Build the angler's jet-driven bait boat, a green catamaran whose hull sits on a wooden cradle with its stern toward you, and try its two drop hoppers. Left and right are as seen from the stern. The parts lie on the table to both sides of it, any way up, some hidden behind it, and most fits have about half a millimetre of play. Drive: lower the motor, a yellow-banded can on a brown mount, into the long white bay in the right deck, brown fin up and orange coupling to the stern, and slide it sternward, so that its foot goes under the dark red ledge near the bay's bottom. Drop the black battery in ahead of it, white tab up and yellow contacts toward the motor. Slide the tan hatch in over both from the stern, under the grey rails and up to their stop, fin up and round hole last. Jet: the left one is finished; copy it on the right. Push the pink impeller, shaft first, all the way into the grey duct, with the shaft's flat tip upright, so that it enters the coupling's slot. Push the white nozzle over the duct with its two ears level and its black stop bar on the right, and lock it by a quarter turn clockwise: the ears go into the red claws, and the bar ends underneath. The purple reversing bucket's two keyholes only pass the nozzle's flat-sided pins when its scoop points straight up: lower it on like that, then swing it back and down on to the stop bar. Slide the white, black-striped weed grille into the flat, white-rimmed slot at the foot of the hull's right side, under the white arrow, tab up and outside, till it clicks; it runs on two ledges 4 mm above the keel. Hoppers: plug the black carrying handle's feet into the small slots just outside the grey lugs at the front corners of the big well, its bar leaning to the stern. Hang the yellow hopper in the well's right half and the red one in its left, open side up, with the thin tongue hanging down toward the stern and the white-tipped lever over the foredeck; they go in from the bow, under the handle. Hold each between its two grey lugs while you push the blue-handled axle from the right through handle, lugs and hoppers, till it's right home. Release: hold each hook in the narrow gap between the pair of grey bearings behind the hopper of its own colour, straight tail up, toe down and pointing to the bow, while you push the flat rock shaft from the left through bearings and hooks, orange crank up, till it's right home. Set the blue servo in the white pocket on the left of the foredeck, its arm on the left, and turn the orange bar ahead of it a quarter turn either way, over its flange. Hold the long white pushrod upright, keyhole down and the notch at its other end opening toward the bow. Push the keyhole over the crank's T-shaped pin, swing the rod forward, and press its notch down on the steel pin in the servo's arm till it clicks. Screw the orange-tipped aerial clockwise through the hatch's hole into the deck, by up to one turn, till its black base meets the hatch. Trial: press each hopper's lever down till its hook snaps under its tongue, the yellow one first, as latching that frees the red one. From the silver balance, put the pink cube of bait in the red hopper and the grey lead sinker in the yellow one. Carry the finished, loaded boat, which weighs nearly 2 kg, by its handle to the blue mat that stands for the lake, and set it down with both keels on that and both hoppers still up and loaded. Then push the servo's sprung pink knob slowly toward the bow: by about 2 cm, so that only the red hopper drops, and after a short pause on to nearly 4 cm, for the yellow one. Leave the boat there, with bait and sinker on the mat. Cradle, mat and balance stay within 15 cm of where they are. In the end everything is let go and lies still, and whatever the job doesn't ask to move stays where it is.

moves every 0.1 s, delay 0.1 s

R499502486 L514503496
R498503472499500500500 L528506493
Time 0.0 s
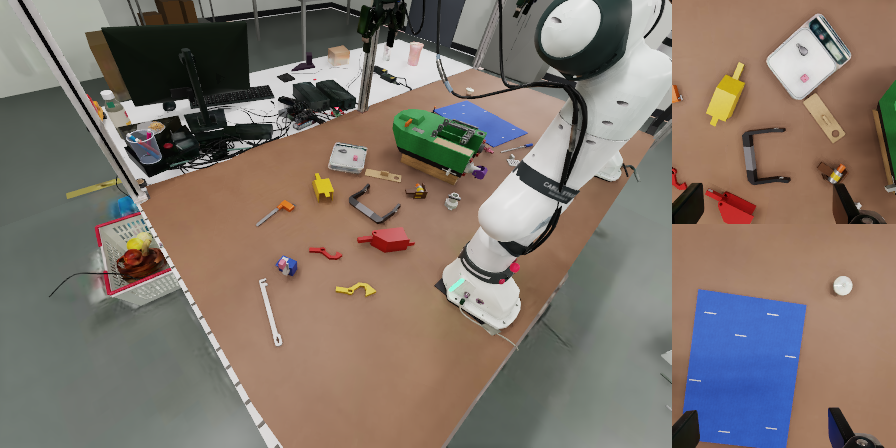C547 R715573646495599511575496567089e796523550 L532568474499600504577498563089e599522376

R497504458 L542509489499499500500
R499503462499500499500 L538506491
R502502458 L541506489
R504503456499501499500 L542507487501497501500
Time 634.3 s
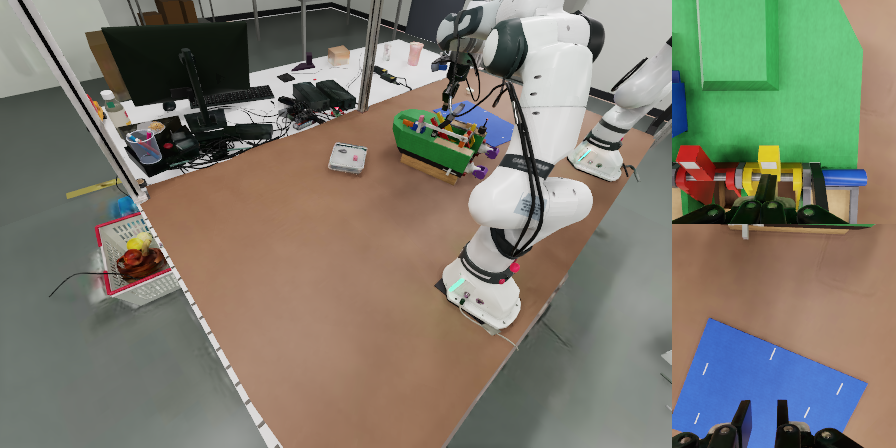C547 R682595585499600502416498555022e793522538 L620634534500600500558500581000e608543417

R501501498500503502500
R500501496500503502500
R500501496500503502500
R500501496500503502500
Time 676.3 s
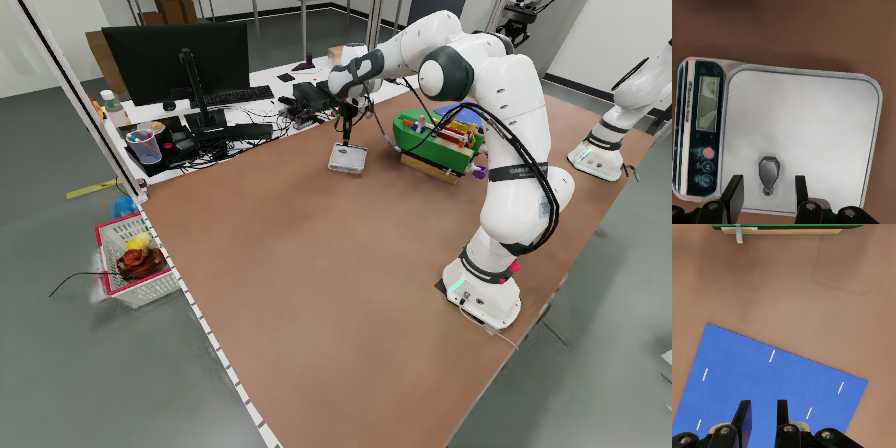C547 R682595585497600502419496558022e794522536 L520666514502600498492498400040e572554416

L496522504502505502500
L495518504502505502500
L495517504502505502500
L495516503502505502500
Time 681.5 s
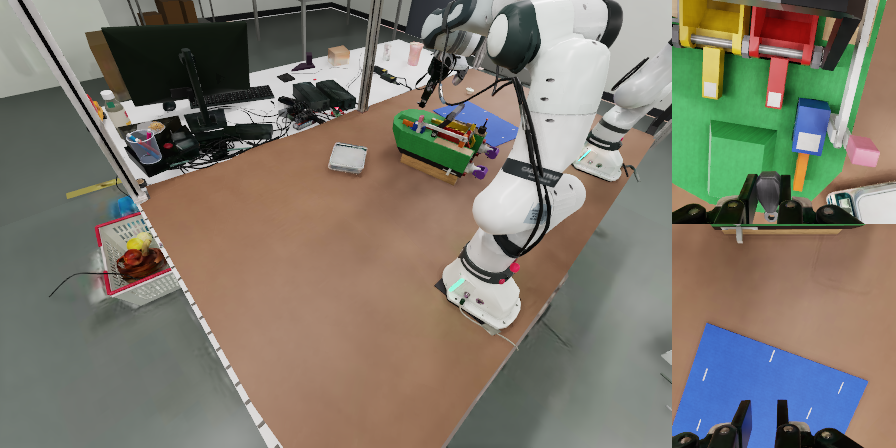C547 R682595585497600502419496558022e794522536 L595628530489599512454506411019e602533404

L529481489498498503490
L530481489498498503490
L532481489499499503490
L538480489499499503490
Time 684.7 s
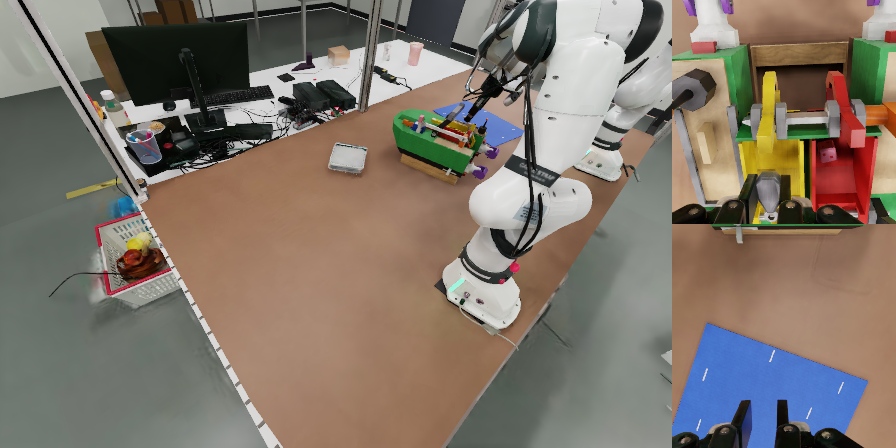C547 R682595585497600502419496558022e794522536 L640635520480597515438500421019e613531402

L497497503501496500490
L498497503501496500490
L498497503500497500490
L499497503
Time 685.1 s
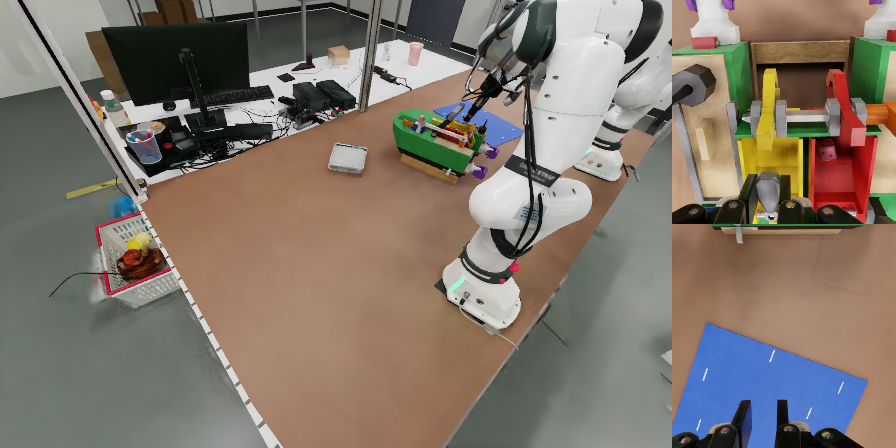C547 R682595585497600502419496558022e794522536 L639635520480597515440500420019e613531402

L501497502
L502498501
hold
hold
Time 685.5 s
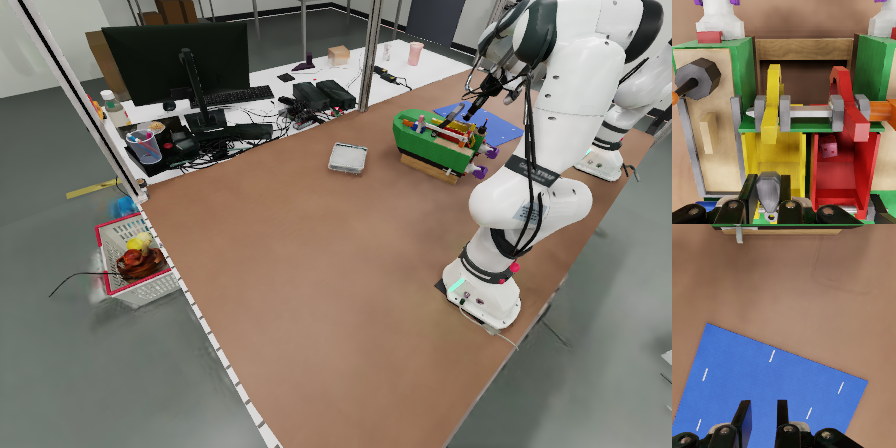C547 R682595585497600502419496558022e794522536 L639634521480597516441501419019e614531402

hold
hold
hold
hold
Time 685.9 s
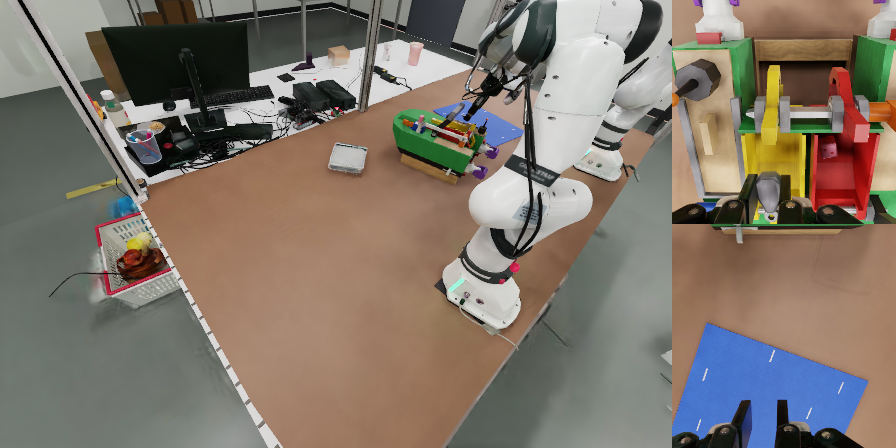C547 R682595585497600502419496558022e794522536 L640634521479597515441500419019e614531402

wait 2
L498508501
L496517502
L494525503
L493528505
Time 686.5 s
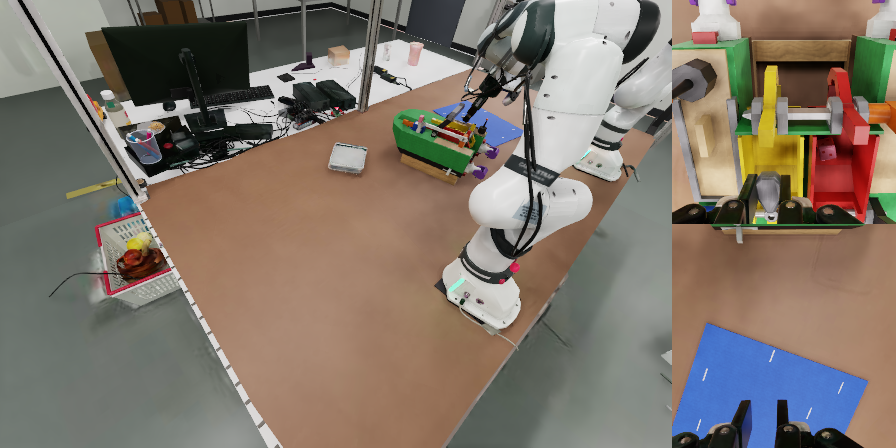C547 R682595585497600502419496558022e794522536 L639637521479597514442499419019e614532403

L495523506
L497520506
L498516505503500500490
L498514504503500501490
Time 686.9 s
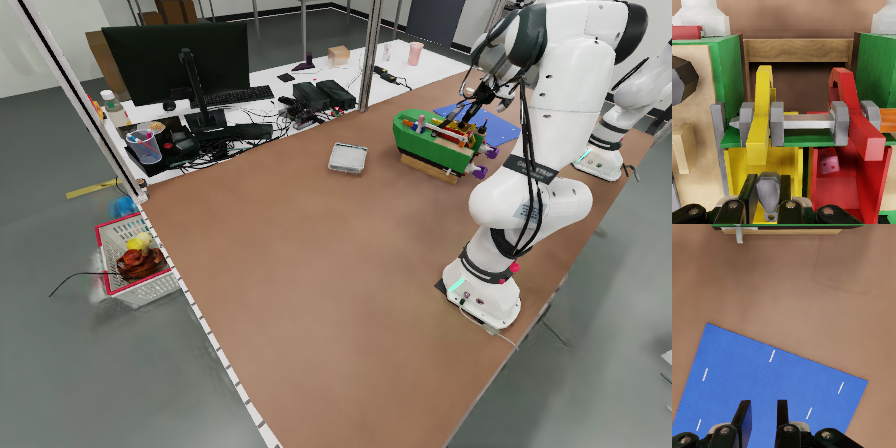C547 R682595585497600502419496558022e794522536 L637644521479597512442498419019e613534407

L498512504504501500490
L499509504504501500490
L499509503503501500490
L499509502503501500490
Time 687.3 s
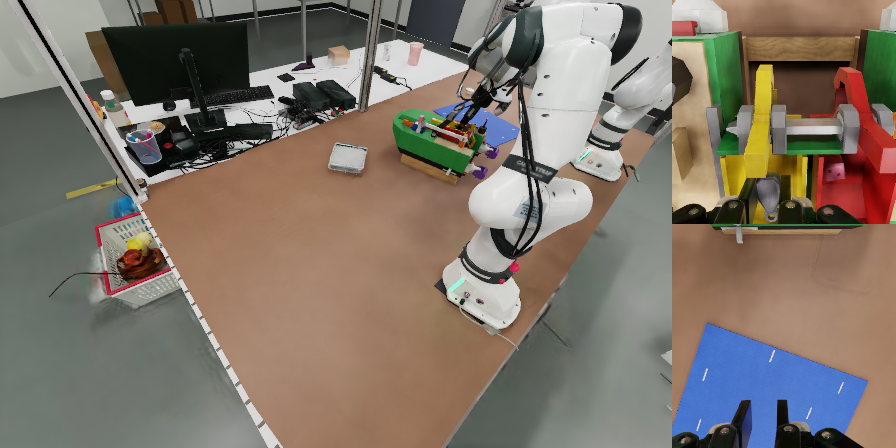C547 R682595585497600502419496558022e794522536 L637647522479597512442498419019e613535409

L499510502503501500490
L499509502503501500490
L499507502503500500490
L500504502503500500490
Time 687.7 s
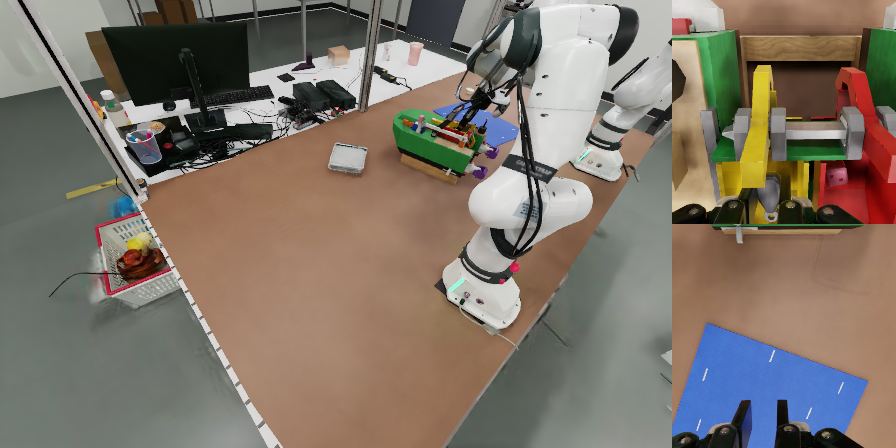C547 R682595585497600502419496558022e794522536 L636649522479597512442497419019e613536409

L500502502504501500514
L500501502504501500505
L500501502503501500505
hold
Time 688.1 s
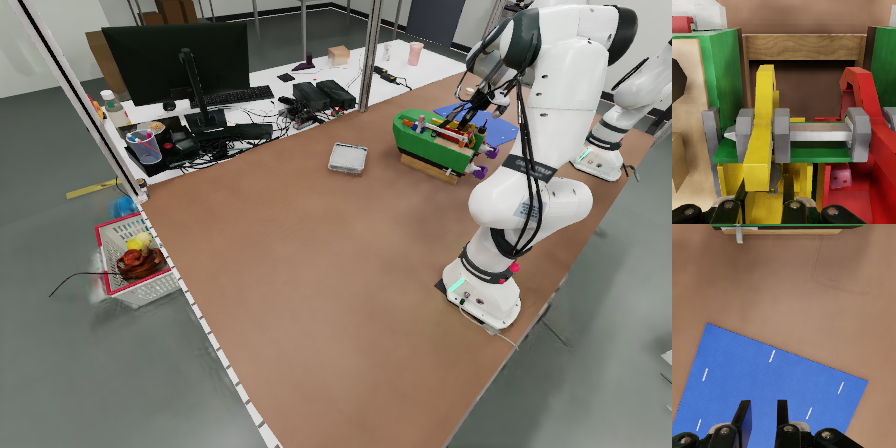C547 R682595585497600502419496558022e794522536 L637650523479597513442498419024e613536410

hold
hold
hold
hold
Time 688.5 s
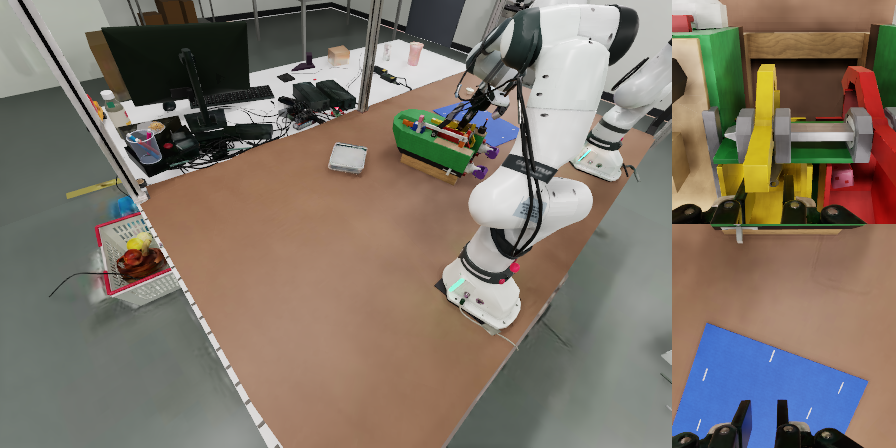C547 R682595585497600502419496558022e794522536 L637650523479597515441500419023e613536409

hold
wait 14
R499500501 L500492498
L502483497
L503473496
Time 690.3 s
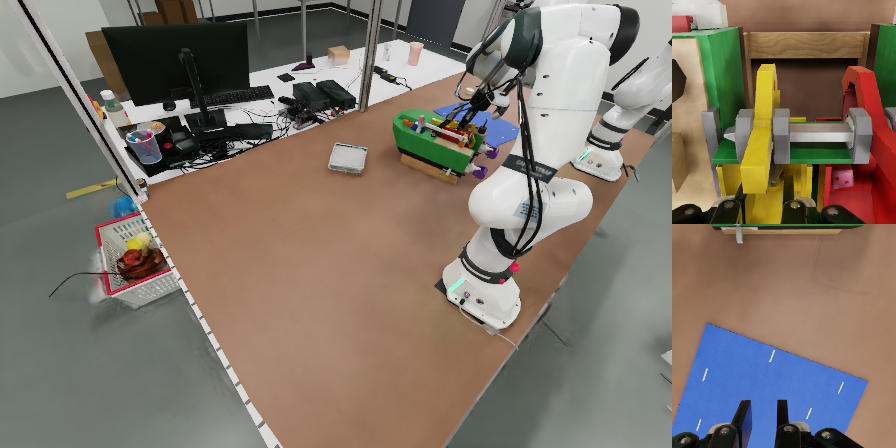C547 R682595585497600502419496558022e794522536 L636650523479597515441500419023e613536409

L505464496
L506452495
L508439495
L508436496
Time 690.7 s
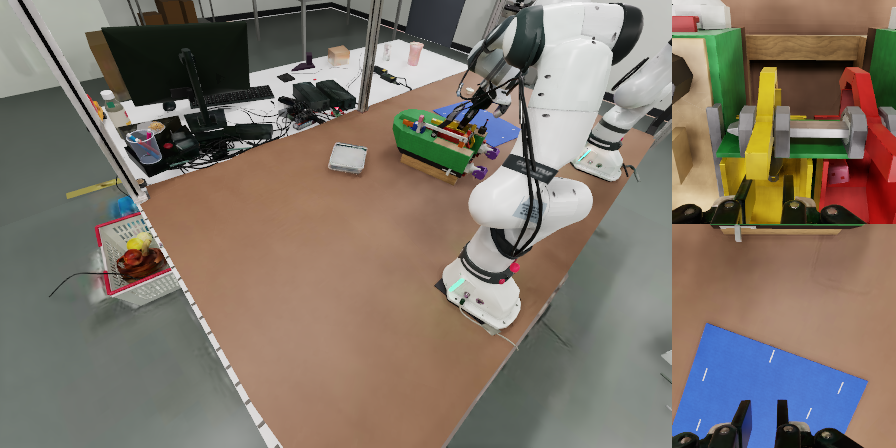C547 R682595585496600502419496558022e794522536 L637646522479597514442499418024e613534407

L509433496
L510438495
L510451496
L507454492498502497500
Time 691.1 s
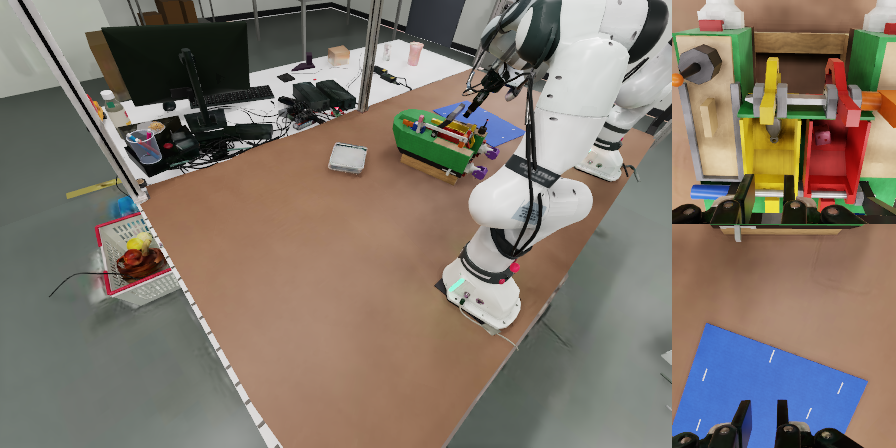C547 R682595585496600502419496558022e794522536 L638629520477596516443500418024e614530400

L503454488497503496500
L500457487497503496500
L492461480497503495500
L486466473496503495500
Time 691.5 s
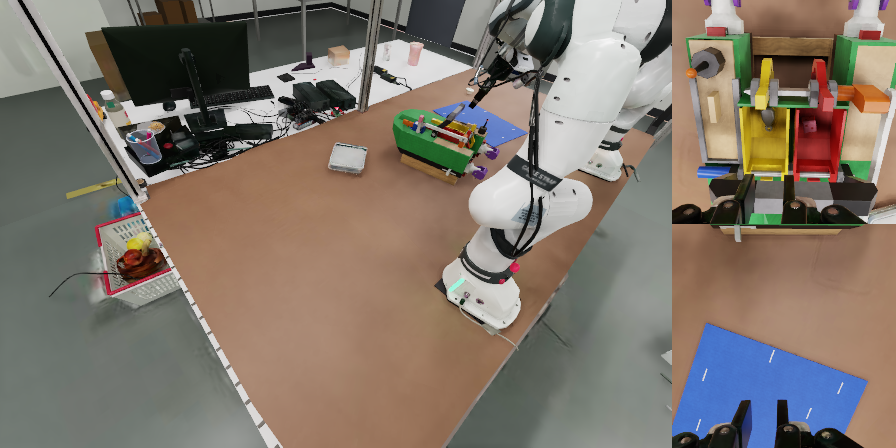C547 R682595585496600502419496558022e794522536 L638620517479597514443500418024e614528395

L480471466496503494500
L484479472497503496500
R491501489500500499528 L482482470498503496500
R482501477500500499528 L481483467498503496500
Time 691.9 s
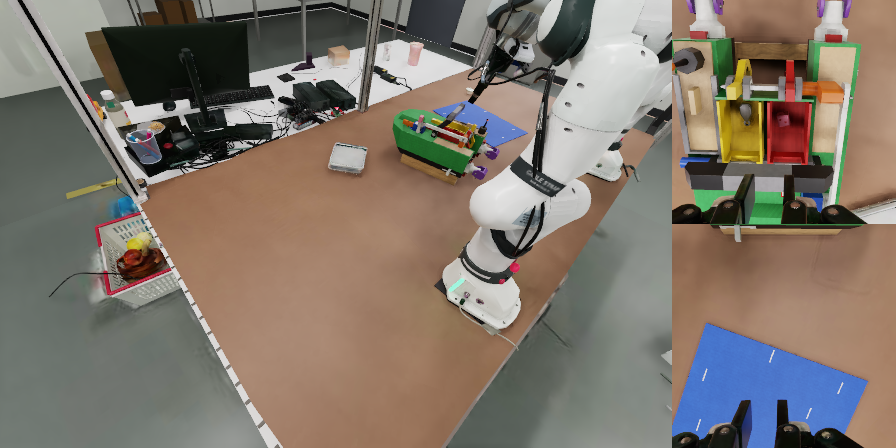C547 R682595585496600502419496558023e794522536 L631612509483598511444500417024e614524385

R473501467500500499526 L477483462497503495500
R477500471500500500516 L482484470498503496500
R475500470500501500506 L480484469498503496500
R473500470 L480485467498503496500
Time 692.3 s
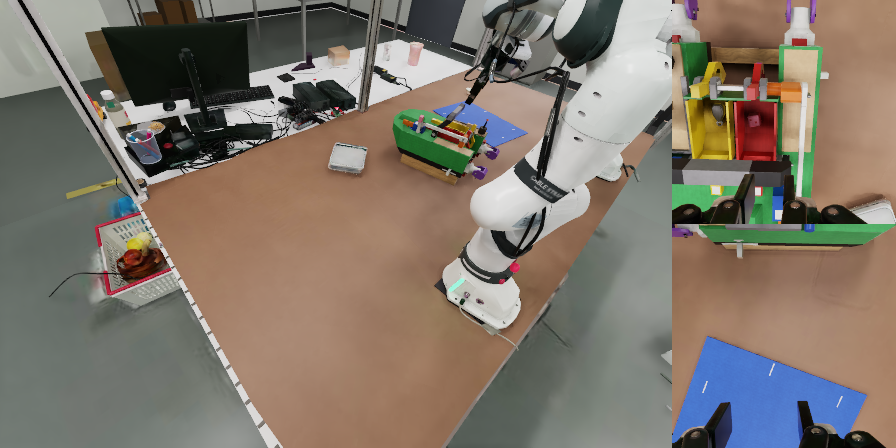C547 R677596577497600502418496557050e792522537 L624609501486599509444499417024e614522376

R469501467 L477485463498503496500
R475501473 L483487471499503496500
R473502472 L482487470499504496500
R472502471 L481487468499504496500
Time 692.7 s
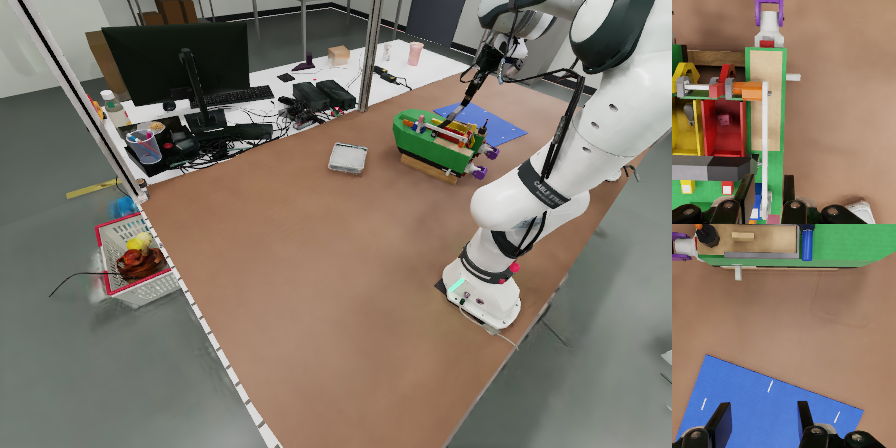C547 R670596569496600503418495557050e789523540 L617607491489599506444499417024e615521367

R468503466 L477487464498504496500
R475502473 L483488472499503496500
R475503472 L482488471499503496500
R475504471498501498500 L482489469499503496500
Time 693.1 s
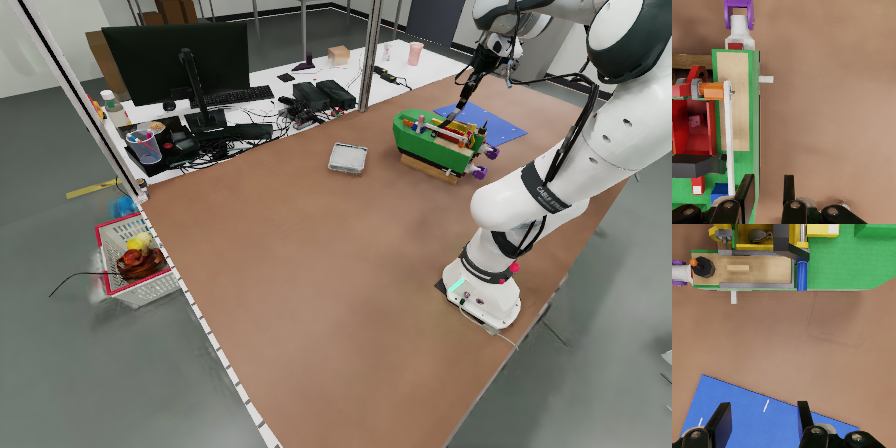C547 R662598560495600503418494557050e784525544 L610605482491600504444498417024e616521359

R472504466499501497500 L478489465499504495500
R478503472499501497500 L484489474500504496500
R477505471499502497500 L483489472500504496500
R475506471499502498500 L482490470500503496500
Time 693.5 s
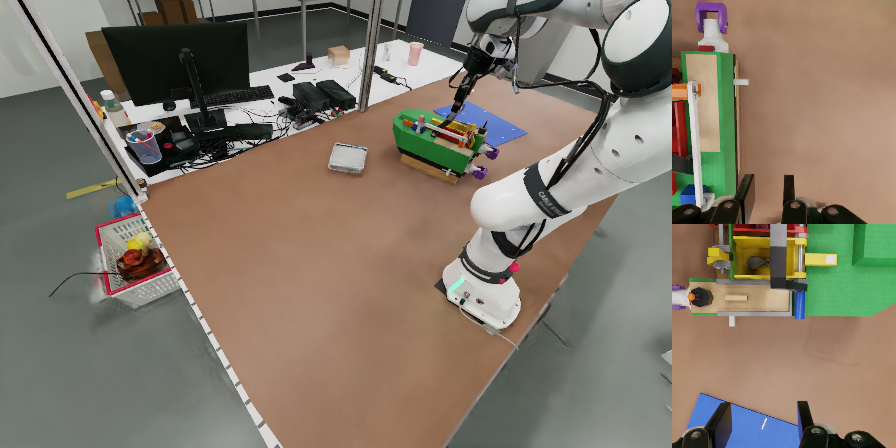C547 R654599552495600503417494556050e777528548 L602605473494600502444498417024e616521351

R471507468499502498500 L479490466499503495500
R478505474499502497500 L485490474500503496500
R477507474499502497500 L484491473500504496500
R476509474499502497500 L483492471500504496500
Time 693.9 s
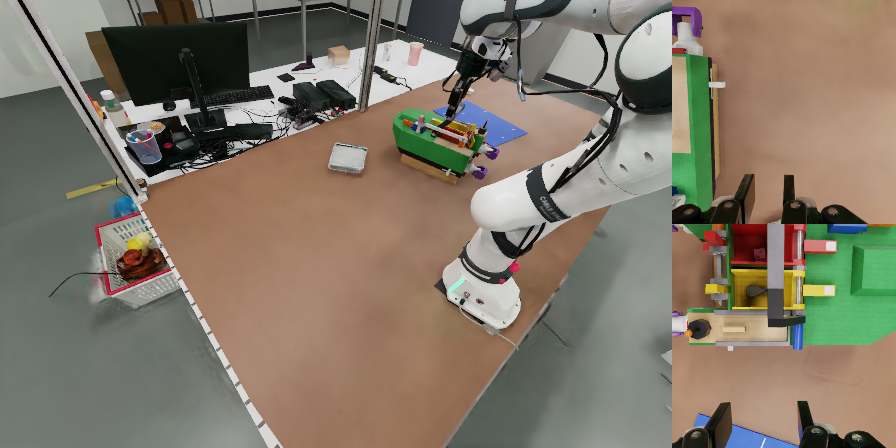C547 R647601544495600502417494556050e769533550 L595604464496600500444498417024e616523344

R472511470500502498500 L479493466500504496500e509508473
R479509476500502498500 L484492475500503497500e509507479
R478512475500502497500 L492491485501503498500
R477514475500502497500 L501491495502503498500
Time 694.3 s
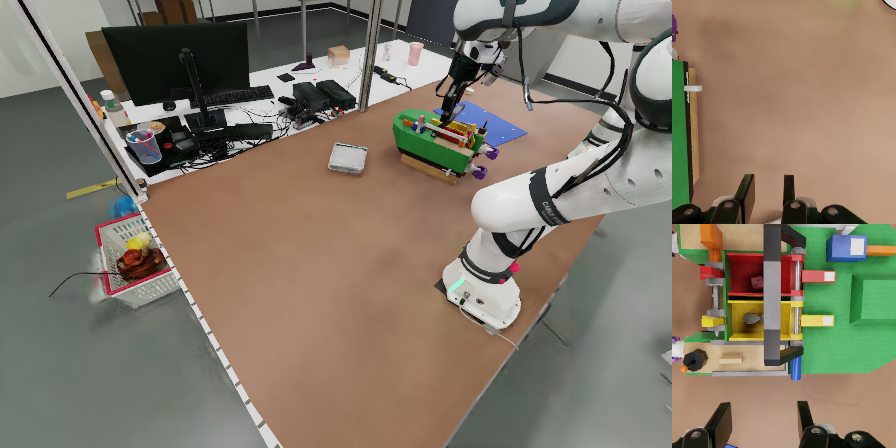C547 R640605536495600502417495556050e761538550 L588604455498600499444498417024e617524338

R475516474500502497500 L505492501501504498500
R480514478500502498500 L505492503501504498500
R484516481500503498500 L505492504501504498500
R488515486501503498500 L504492504501503499500
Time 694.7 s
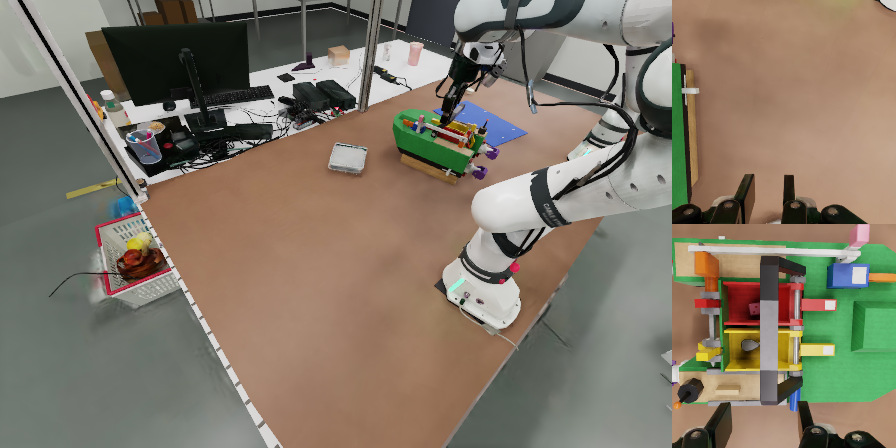C547 R634609529495600501417495556050e754543548 L588604453499600499443499418024e618525336

R490514489501502498500 L502492503
R492512490501502498500 L501494502
R493510491501502498500 L500496502
R495508493502502498500
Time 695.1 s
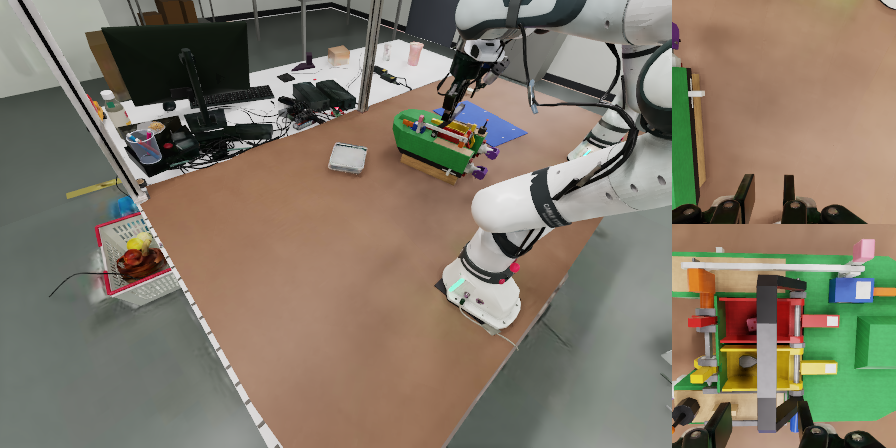C547 R630614525496600500417496556050e750548547 L589602454500600500441501419024e618525336

R496507494502502498500
R497507494502502498500
R497507494502502498500
R498506495502502498500
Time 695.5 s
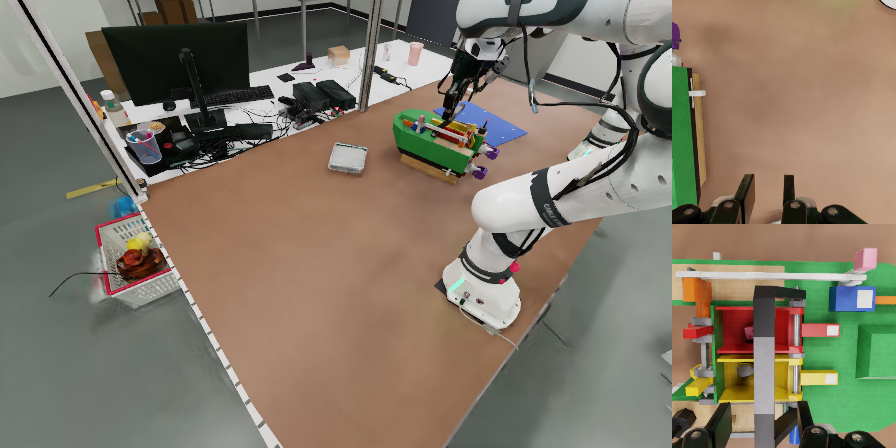C547 R628616523496600500417496556050e748550546 L589602454500600500441500419024e619525336

R499504496502502498500
R501502497502502498500
R502501499502502498500
R503500499502502498500
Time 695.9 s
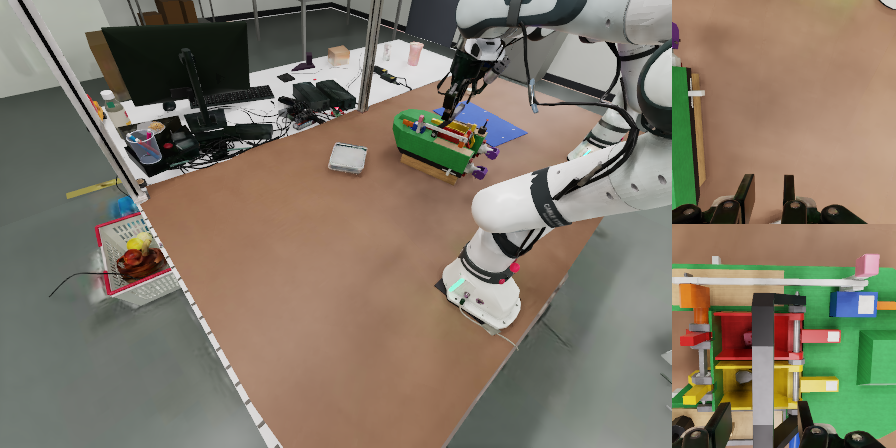C547 R627618522496600500417496556050e746551546 L589602454500600500441500419024e619525336

R503500500502502498500
R503500499502502498500
R502500499
hold
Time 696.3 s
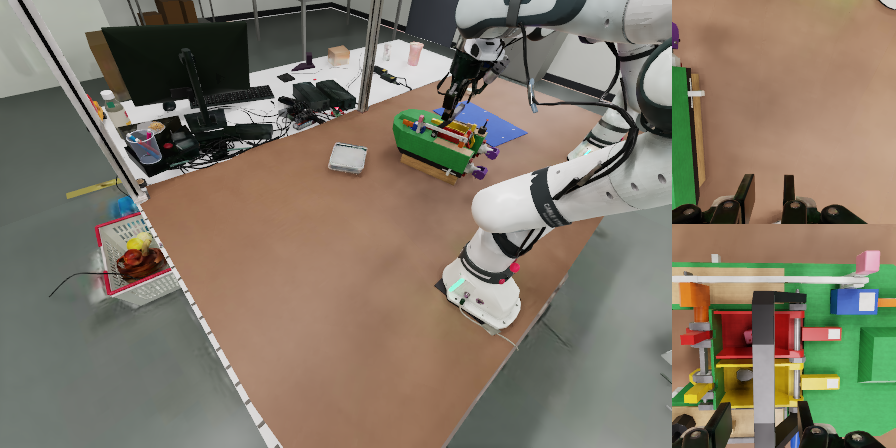C547 R628617522497600501418497557050e746551545 L589602454500600500441500419024e619525336

hold
hold
hold
hold
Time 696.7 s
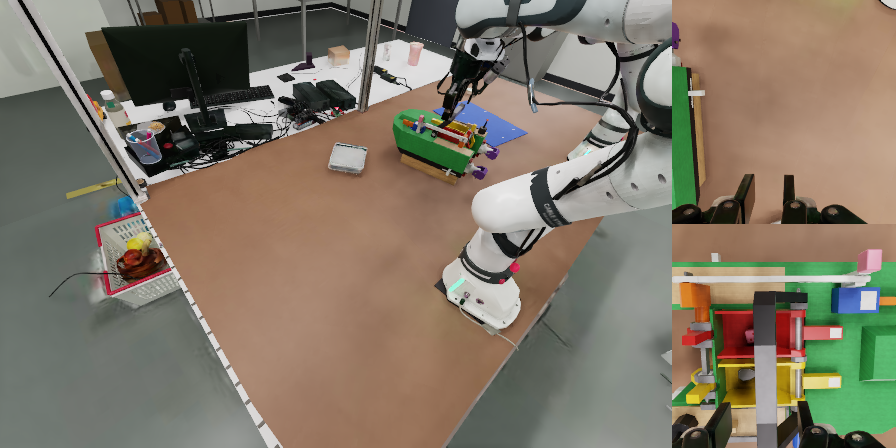C547 R628618522497600502418497558050e746552544 L589602454500600500441500419024e619525336

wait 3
R501509499
R500518499
R500525499500501500500
R499528499
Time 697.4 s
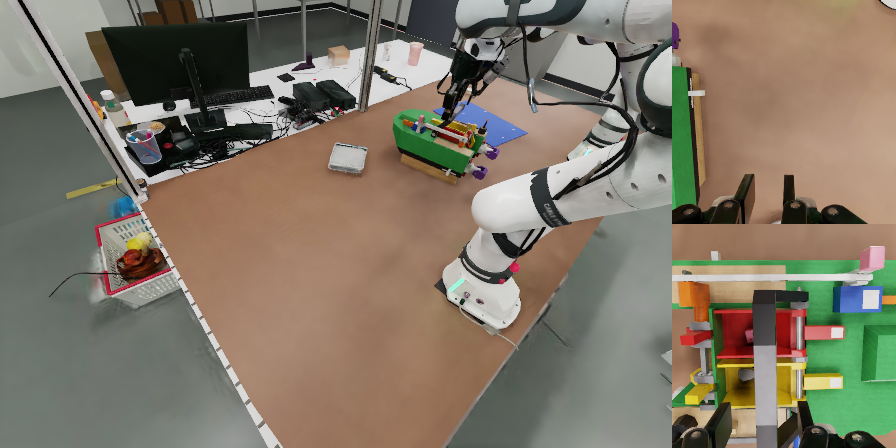C547 R628620522498600502418498558050e745552545 L589602454500600500441500419024e619525336

R498522499
R498518499
R499515500
R499513500
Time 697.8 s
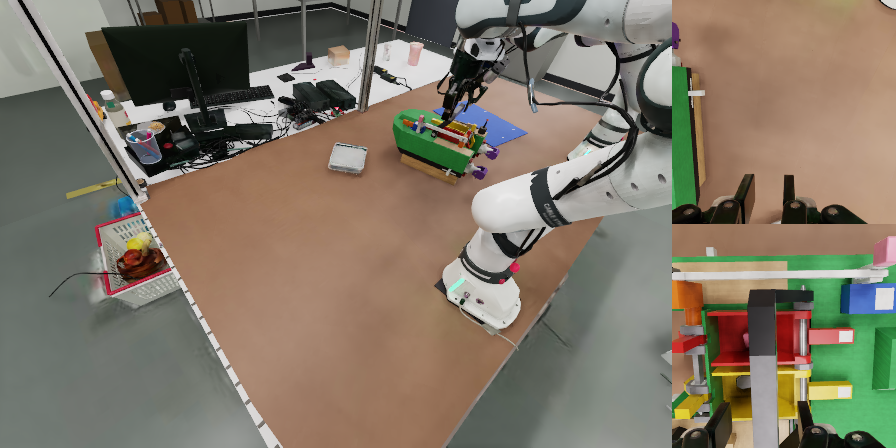C547 R628626522499600502419498558050e744554545 L589602454500600500441500419024e619525336

R499510500
R499510500
R499510501
R499512501
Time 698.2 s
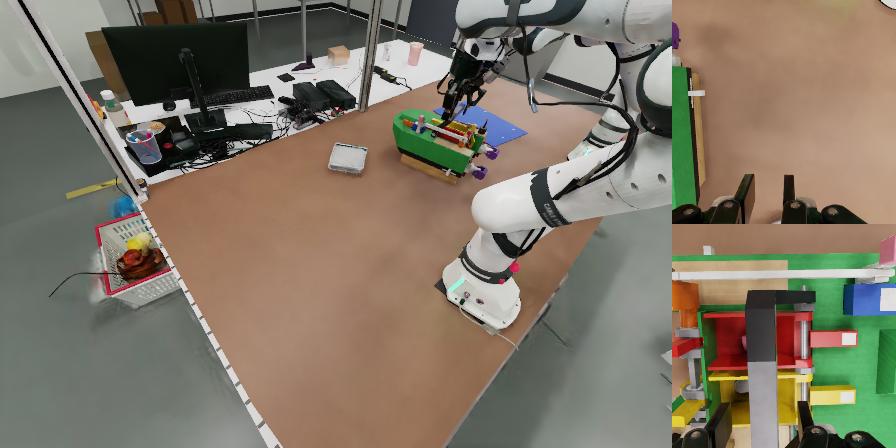C547 R628629521499600502419498558050e744554545 L589602454500600500441500419024e619525336

R499513501
R499510501
R500507501
R500504501
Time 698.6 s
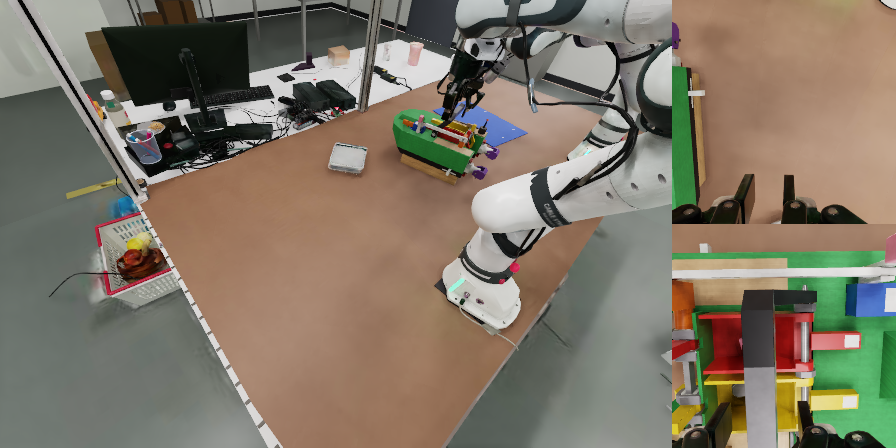C547 R627631522499600502419498558050e744555546 L589602454500600500441500419024e619525336

R500503500
R500502501
R500502501
R501501501
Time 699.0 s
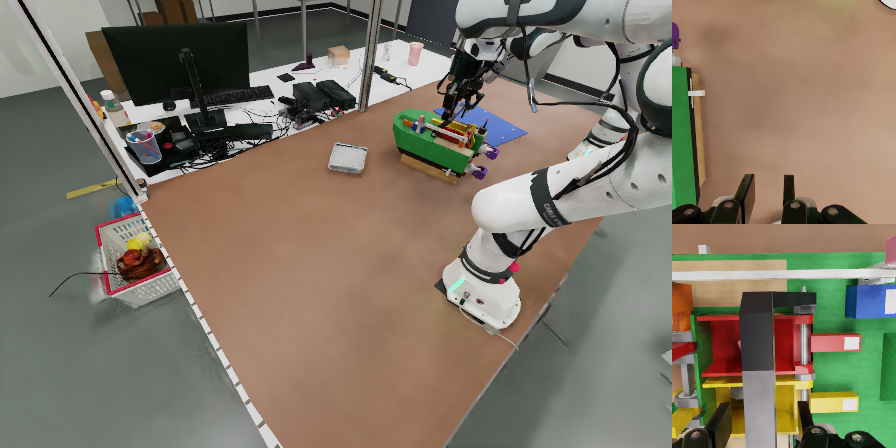C547 R627632521499600502419498558050e744555546 L589602454500600500441500419024e619525336

R502500501
R503498500
R503496500
R502496499
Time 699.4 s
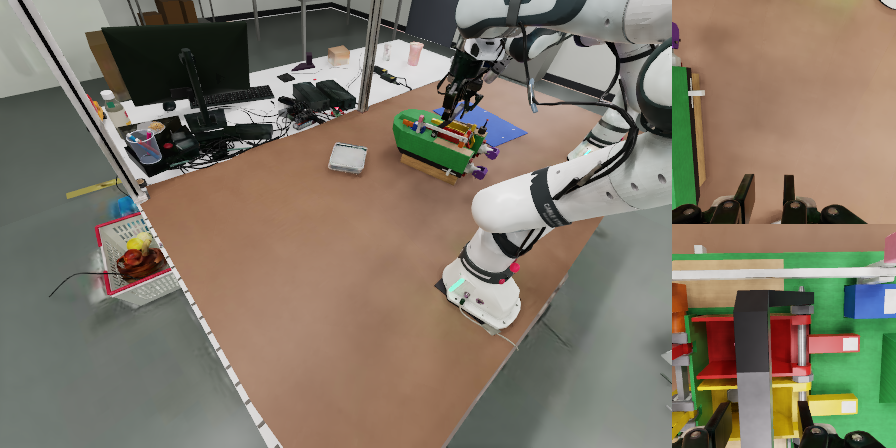C547 R627633522498600502419497559050e744554546 L589602454500600500441500419024e619525336

R501497499
hold
hold
hold
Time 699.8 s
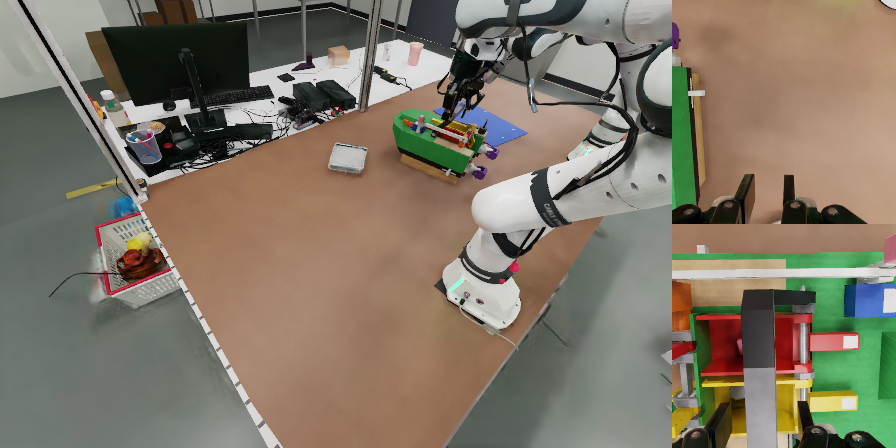C547 R627632522497600502419496558050e745553546 L589602454500600500441500419024e619525336

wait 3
R499501500500500500460
R499501500500500500460
R499496500500500500460
R499491500500500500463
